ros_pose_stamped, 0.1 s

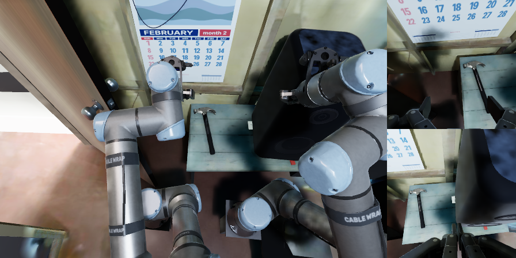R 292 -248 549, 46 0 -89, 0 -100 0, 5. L 372 132 420, 48 0 -88, 0 -100 0, 88. Camera -128 31 1078, 48 3 -88, 8 -100 2
right_pose: {position: {x: 0.2923, y: -0.2481, z: 0.5486}, orientation: {x: -0.971, y: -0.001, z: -0.238, w: 0.002}}
right_gripper: {position: 0.0049}
left_pose: {position: {x: 0.3721, y: 0.1318, z: 0.4202}, orientation: {x: -0.969, y: 0.000, z: -0.249, w: 0.001}}
left_gripper: {position: 0.0876}

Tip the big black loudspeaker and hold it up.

right_pose: {position: {x: 0.2644, y: -0.2940, z: 0.5969}, orientation: {x: -0.974, y: -0.014, z: -0.228, w: 0.004}}
right_gripper: {position: 0.0002}
